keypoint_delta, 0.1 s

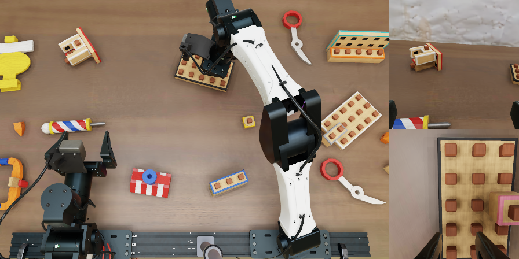R 47 813 429, -25 96 11, 29 -4 96, 31. L -245 738 210, 2 14 99, 100 -5 -1, 96. Camera 896, 1 96 29, 100 -1 0

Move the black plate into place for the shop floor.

R499507498503499497500502488
